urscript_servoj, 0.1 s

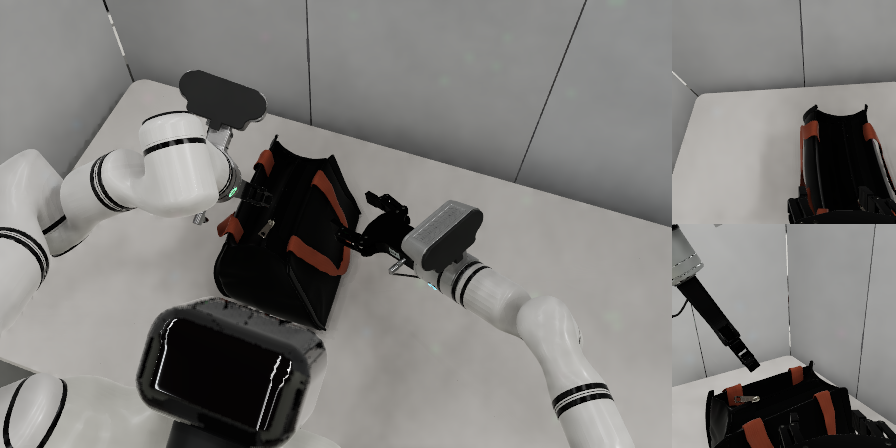R joints 26 100 -115 -79 -74 -33 110, 433 19 203, 43 84 -34, 89 -46 -1, 61. L joints -55 -99 102 112 146 124 -236, 395 180 237, 46 13 -88, 3 -99 -13, 60. Camera -48 -120 1012, 48 17 -86, 33 -94 0
servoj([0.4621, 1.7377, -2.0108, -1.3758, -1.2879, -0.5809, 1.9135]) # right
rq_move(3) # right
servoj([-0.9672, -1.7290, 1.7743, 1.9629, 2.5568, 2.1570, -4.1191]) # left
rq_move(7) # left

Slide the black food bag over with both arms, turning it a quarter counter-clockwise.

servoj([0.4520, 1.7151, -2.0016, -1.3884, -1.2878, -0.5797, 1.9220]) # right
rq_move(0) # right
servoj([-0.9760, -1.7124, 1.7704, 1.9774, 2.5434, 2.1802, -4.1311]) # left
rq_move(1) # left
